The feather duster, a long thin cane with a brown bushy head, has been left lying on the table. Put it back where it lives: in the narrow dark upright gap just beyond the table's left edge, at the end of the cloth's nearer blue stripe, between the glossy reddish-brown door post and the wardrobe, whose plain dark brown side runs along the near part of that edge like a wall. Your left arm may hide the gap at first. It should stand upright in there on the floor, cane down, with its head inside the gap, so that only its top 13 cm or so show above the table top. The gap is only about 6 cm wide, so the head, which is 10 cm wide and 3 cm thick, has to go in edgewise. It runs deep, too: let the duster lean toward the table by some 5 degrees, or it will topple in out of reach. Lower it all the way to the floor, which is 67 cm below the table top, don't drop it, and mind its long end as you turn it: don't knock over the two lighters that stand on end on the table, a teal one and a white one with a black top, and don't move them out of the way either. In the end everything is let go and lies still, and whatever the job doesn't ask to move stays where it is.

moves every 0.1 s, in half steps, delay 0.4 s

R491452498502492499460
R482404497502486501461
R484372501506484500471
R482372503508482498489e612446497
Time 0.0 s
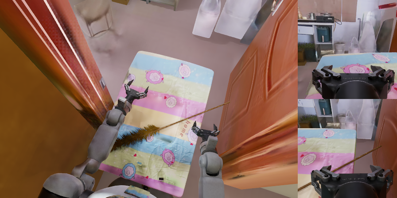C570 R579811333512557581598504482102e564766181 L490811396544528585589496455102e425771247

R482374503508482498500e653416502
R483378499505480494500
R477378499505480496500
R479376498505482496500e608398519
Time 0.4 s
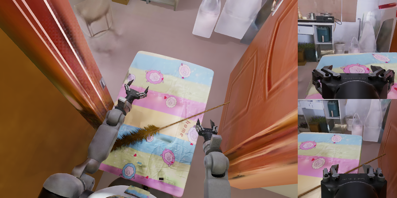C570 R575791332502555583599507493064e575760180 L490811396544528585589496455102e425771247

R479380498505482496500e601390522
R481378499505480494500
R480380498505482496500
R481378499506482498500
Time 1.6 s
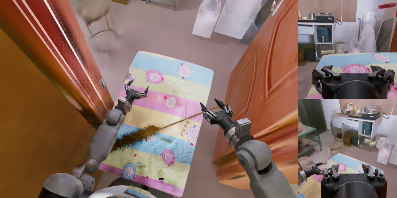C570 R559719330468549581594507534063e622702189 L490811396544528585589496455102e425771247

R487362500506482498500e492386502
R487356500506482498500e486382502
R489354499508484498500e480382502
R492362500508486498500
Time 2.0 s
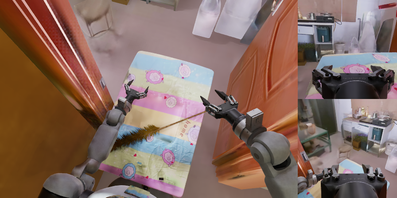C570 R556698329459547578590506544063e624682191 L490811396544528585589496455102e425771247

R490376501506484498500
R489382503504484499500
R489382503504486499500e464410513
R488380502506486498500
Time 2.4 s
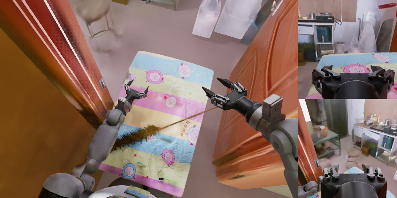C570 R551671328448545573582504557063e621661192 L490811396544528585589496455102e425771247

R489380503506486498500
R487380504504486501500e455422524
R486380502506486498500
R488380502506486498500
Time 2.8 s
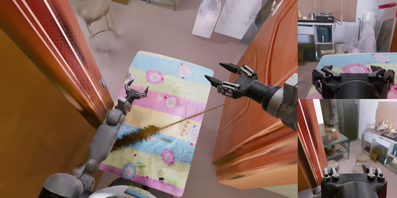C570 R547648327439543566574503567063e614644195 L490811396544528585589496455102e425771247

R495426504504494501500
R502472508e485482505
Re493490498
hold
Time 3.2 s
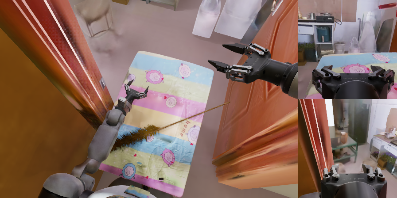C570 R542624326431542559565501576063e607632200 L490811396544528585589496455102e425771247

hold
hold
L502498499e500500500
L504494499501500496500e499500498
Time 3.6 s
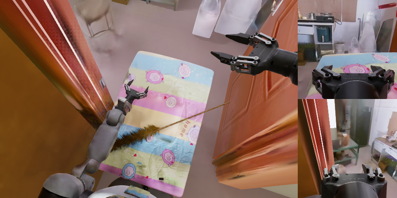C570 R543621327431541560565500576063e604629202 L490811396544528585589496455102e425771247

L510486497501500489500e499500498
L515480495500498487500e499500496
L519474494499498484500e498500494
L523464493500498479500e498500494
L520460492501498475500e498500492
L524458489500498471500e498500492
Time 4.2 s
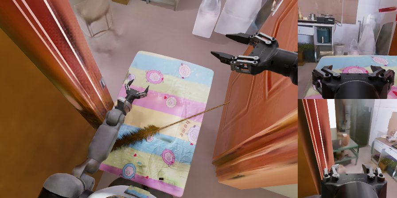C570 R543621327431541560565500576063e604628202 L491809396545525586589491456102e425771246

L522454489498496467500e500500492
L522450489498494465500e499500490
L517448488497494463500e499500490
L517448487497494461500e497500490
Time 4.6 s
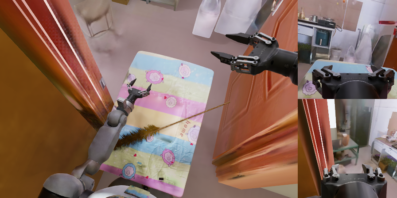C570 R543621327431541560565500576063e604628202 L495801394547517587587473458102e425771245

L511450488494492458500e497500490
L509452487491492457500e498500488
L502456487491492457500e498500488
L500462485489490455500e496500487
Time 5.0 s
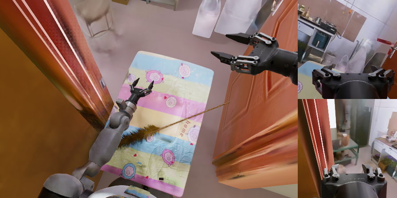C570 R543621327431541560565500576063e604628202 L498790392545506589578449464102e424771243

L498472486486490454500e496500487
L497478484484490453500e498500486
L495488483481490451500e498500486
L496496480477490453500e496500487
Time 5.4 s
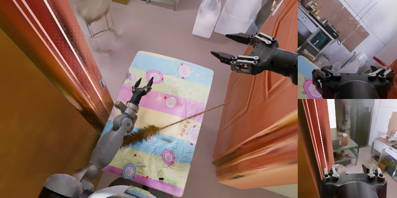C570 R543621327431541560565500576063e604628202 L498781390539498592558423474102e424771241

L497506478476490455500e496500487
L501514477474490456500e498500486
L506526473470490455500e498500486
L513532467468492455500e498500486
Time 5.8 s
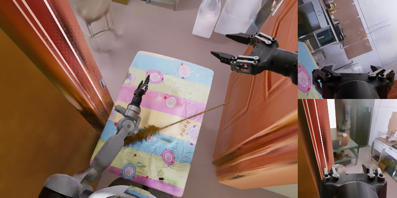C570 R543621327431541560565500576063e604628202 L496780387531500595528404491102e423771238

L518538461468494457500e495500485
L523542458467494460500e496500487
L529546451466496462500e498500486
L536546447464496463500e498500486
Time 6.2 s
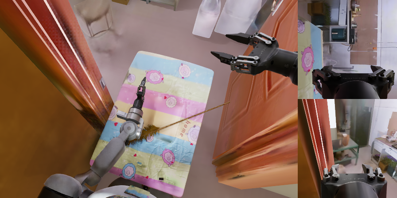C570 R543621327431541560565500576063e604628202 L496785382525512596494401514102e422771236

L541548442462498465500e497500489
L548542437463500467500e497500489
L549540433464500471500e497500489
L552536430467502473500e498500488
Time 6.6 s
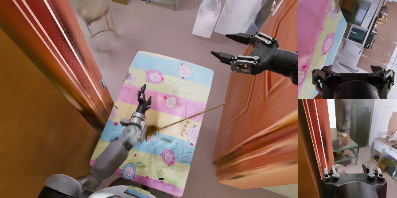C570 R543621327431541560565500576063e604628202 L501797372527530592465415538102e422771233

L554532429467504473500e498498488
L552528430468504476500e497498490
L551520432471504480500e498500492
L549516433473504481500e497498490
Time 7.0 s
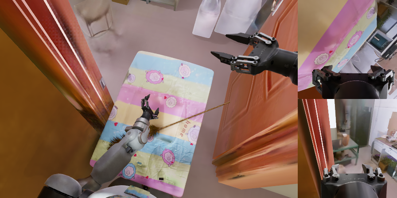C570 R543621327431541560565500576063e604628202 L510805360534545582449435557102e421771231

L542512437476504482500e497498490
L538508445479504486500e498498492
L532506453482504489500e498500494
L526502461486504490500e498500494
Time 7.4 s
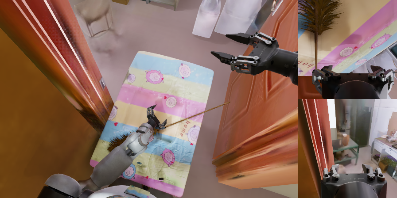C570 R543621327431541560565500576063e604628202 L521812344546558568441463572102e421771229

L518502471491502492500e498500494
L511500482494502495500e499500498
L506498492e500500500
hold
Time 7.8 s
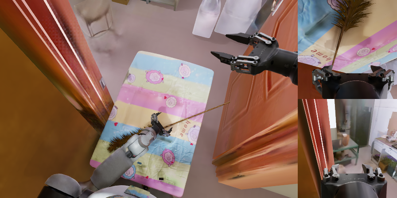C570 R543621327431541560565500576063e604628202 L528814334553562558440479577102e420771228

hold
hold
hold
L501506502e502500501
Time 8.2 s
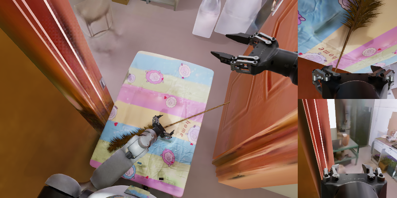C570 R543621327431541560565500576063e604628202 L529814332555562556440482578102e420771228

L499520504496506501500e506502506
L497540505490512503500e510502512
L488554510487516506500e512504519
L485564505485518507500e513504523
L478568503481518506500e513502523
L475568493478518504500e513502523
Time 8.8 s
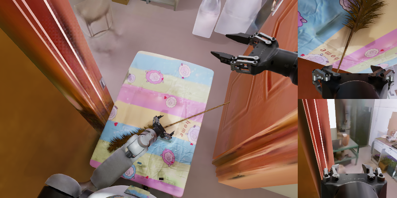C570 R543621327431541560565500576063e604628202 L530817332557564551445484582102e421771229

L470558492480516504500e510502520
L474546489485512505500e509502516
L484528494490506503500e505500511
L495512497e504500505
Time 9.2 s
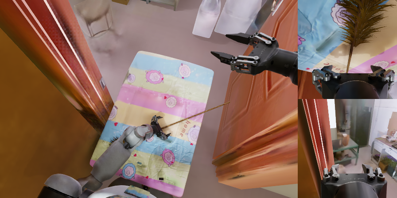C570 R543621327431541560565500576063e604628202 L527830331561572533458494591102e423771233

L499504502
hold
hold
hold
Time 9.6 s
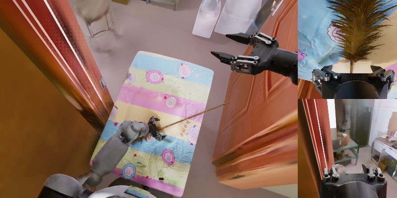C570 R543621327431541560565500576063e604628202 L523836329562575524463501593102e425772235

L499500502500500500460
L499500502500500500460
L500500500500500500460
L500500500500500500460
L500500500500500500460
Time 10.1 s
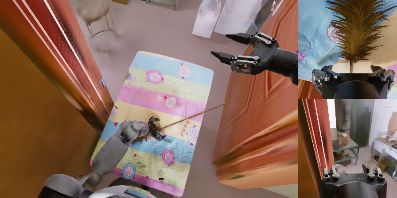C570 R543621327431541560565500576063e604628202 L523836329562575524463501593091e425772235

L500502500500500500460
L499502498500500500469
L499502498500500500483
L500500500500500500495
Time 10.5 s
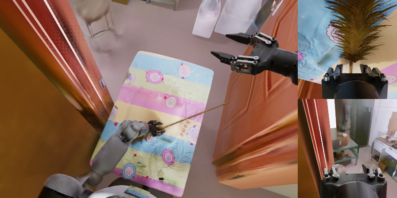C570 R543621327431541560565500576063e604628202 L523836329562575524463501593031e425772235

hold
hold
hold
hold
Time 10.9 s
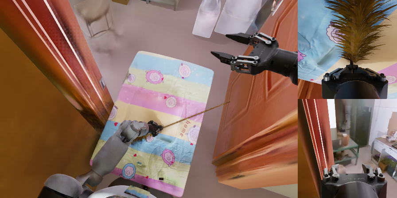C570 R543621327431541560565500576063e604628202 L523836329562575524464501593002e425772235

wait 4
L505496509e503500511
L522488537502504499500e514500540
L545470574506506498500e530498577
L562452607510508497500e541490607
L570434627510508497500e550478629
L570416642510508499500e554462643
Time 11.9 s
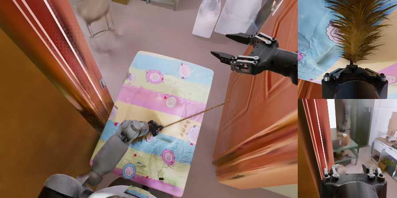C570 R543621327431541560565500576063e604628202 L525836332562575523464501593001e427771241

L566400649513508500500e554446644
L557390646513506500500e552434637
L544390633511504501500e547426621
L532398612509502502499e538428599
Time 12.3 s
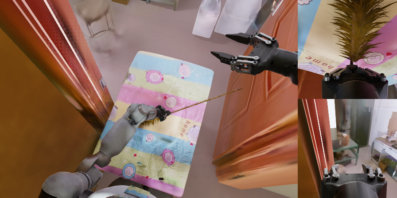C570 R543621327431541560565500576063e604628202 L538822357565572525469495595001e435767263

L521416583507502502499e528438573
L513448548e517460543
L506482519e507484517
hold
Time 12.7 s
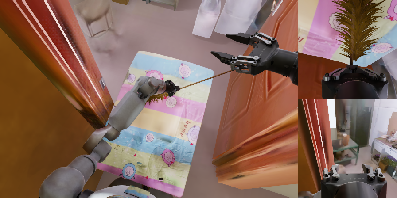C570 R543621327431541560565500576063e604628202 L548802382565570528472488595001e444756285

L503500497
L503496497
L504496499
L502496499
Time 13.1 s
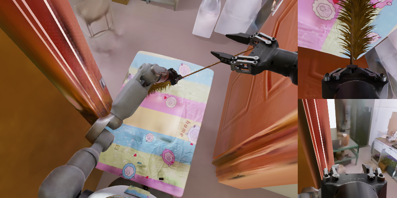C570 R543621327431541560565500576063e604628202 L549793391565570529473485595001e447748294

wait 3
L501498502502500501500e499502498
L497502503506502505500e499502498
L491508505511504509500e497504497
L489514505516508512500e496506495
L483518507519510515500e496508493
L478522511523512520500e495508491
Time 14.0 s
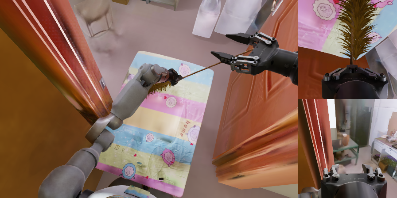C570 R543621327431541560565500576063e604628202 L549793391564571530474483595001e447749294

L478522511528514523500e493508492
L480520508531518526500e493510490
L476520509532520530500e493510490
L476516509533522532500e493510490
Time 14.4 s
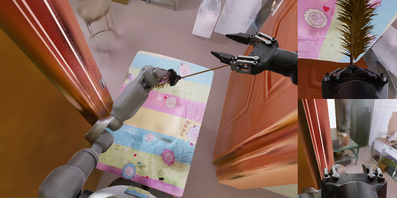C570 R543621327431541560565500576063e604628202 L546796393558573536484467593000e447750293

L475516508535524533500e492512488
L476514505536526535500e490514486
L476512503534528538500e492512486
L476508503536528541500e492512486
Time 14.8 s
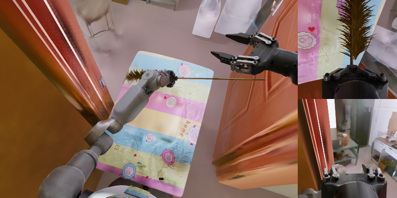C570 R543621327431541560565500576063e604628202 L541800396548575546507445583000e445752291

L476506503536528541500e490512486
L479504498534530542500e490512486
L477502499532528545500e492512486
L479498498530528545500e492510486
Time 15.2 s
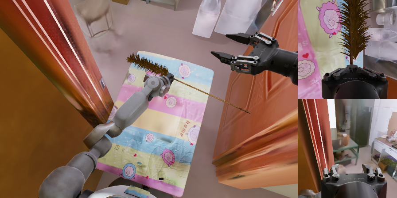C570 R543621327431541560565500576063e604628202 L535803397537573557540432562000e444754288

L480494498530526543500e492510486
L479490498530524543500e492510486
L480490496525522542500e492510486
L482488495525520541500e492510488
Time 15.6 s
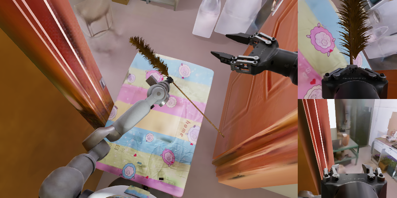C570 R543621327431541560565500576063e604628202 L531803397526569567573440533000e442757285

L482484495524518539500e490508486
L482486495521516535499e490508488
L482484497518514532499e493508490
L484484496517510528498e493506492
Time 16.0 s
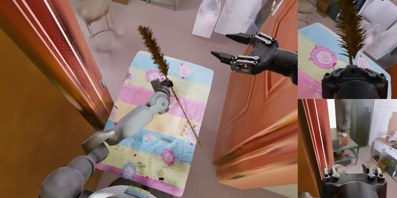C570 R543621327431541560565500576063e604628202 L526800397518561577592462509001e440758282

L489484497516508524498e493504492
L491486497512508519498e496504493
L491490498508504514498e496504495
L496492499507502508498e498502499
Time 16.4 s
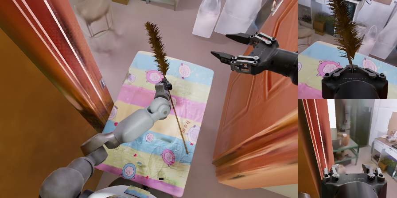C570 R543621327431541560565500576063e604628202 L523797396512554583599485496002e439760280

L498496501e498500499
hold
L497498503
L499498502
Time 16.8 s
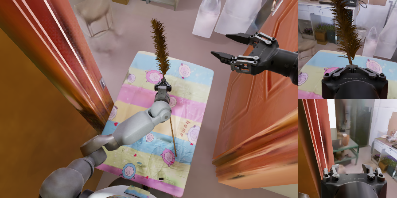C570 R543621327431541560565500576063e604628202 L522795395510550586600496491002e438760279

L499498502
hold
hold
hold
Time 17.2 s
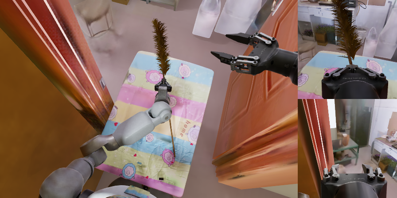C570 R543621327431541560565500576063e604628202 L522795395510549586600496491002e438761279

L498484507504500499498e499500498
L497442524513502496498e497502497
L491384545527502494498e496504495
L478334557538500493498e498504492
L462306555544498493498e497504490
L447296547546498494498e495506491
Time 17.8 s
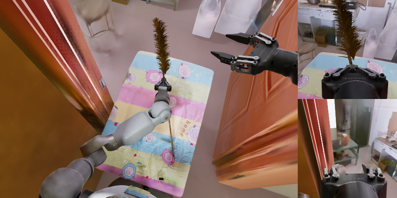C570 R543621327431541560565500576063e604628202 L522791397511545588599497490002e438761279

L437302534544496499498e495506491
L429326521538492501498e498504492
L440364510530494501498e498504492
L463418501517496501498e498502494
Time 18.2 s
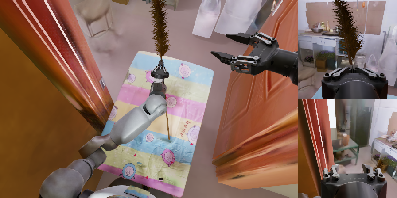C570 R543621327431541560565500576063e604628202 L515753409512515598599497489002e437762277

L483468499506498500498e499502498
L496492499
hold
hold
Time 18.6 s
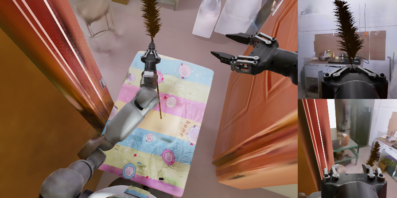C570 R543621327431541560565500576063e604628202 L503725412507494600600502493002e437762276

hold
hold
hold
hold
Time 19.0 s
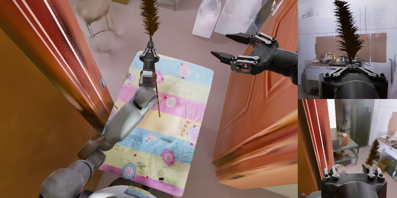C570 R543621327431541560565500576063e604628202 L503724412507494600600502493002e437763276

hold
L501496496501502498498e500504494
L504484484508508491498e496510478
L503466468514516485498e490520459
L494446452522522483498e484526440
L479422431530524482498e481528424
L466408410536524487498e478528413
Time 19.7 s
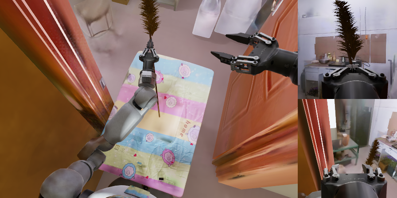C570 R543621327431541560565500576063e604628202 L503722410510491599600499490002e436764272

L458400389541524492498e475524405
L452402375544522499498e473518404
L454412368544518508498e473512406
L462428369542514514498e478506415
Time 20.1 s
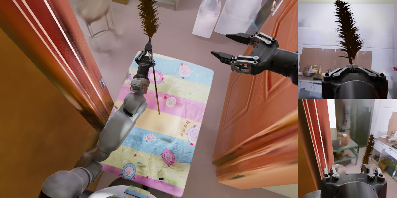C570 R543621327431541560565500576063e604628202 L501708396525469592596493471002e432769258

L475448382534510517498e482502426
L485466408526506515498e485498444
L491480444516504510498e490498467
L494494481505502503498e497500489
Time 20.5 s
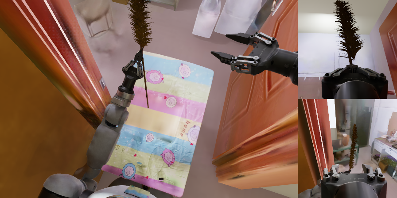C570 R543621327431541560565500576063e604628202 L493690369541444572590510457002e427772241

L498500499
hold
hold
hold
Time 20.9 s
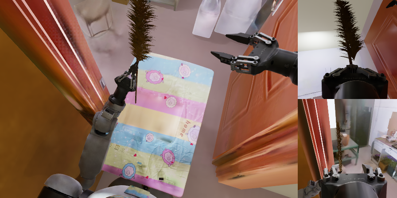C570 R543621327431541560565500576063e604628202 L491685356548439563587523457002e425772232

R474496512500492500500
R447492524499486498500
R435492534498486499500
R457492524500492500500e461464531
R459492523500490500500e456462528
R452492529499488498500
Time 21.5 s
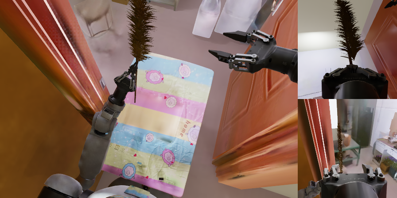C570 R539620328429541557562500578063e602627204 L491685356547439563587523456002e425772232

R440492535499486498500
R459496525499492498500
R457492524500492500500e459478537
R446486529500488500500e450478549
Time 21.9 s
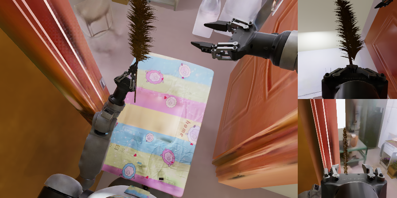C570 R526618334423542549554500584063e594620214 L491685356547439563587522456002e425772232

R440494537499488496500
R462494526500492500500
R461492524
R456490526
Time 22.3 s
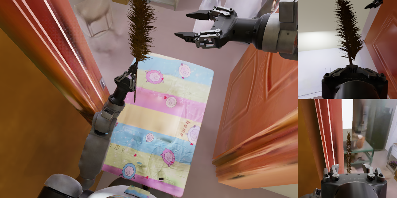C570 R515616339420542542547500588063e587616223 L491685356547439563587522456002e425772232

R450494521
R462494518e468490518
R471494515e471490513
R486498510
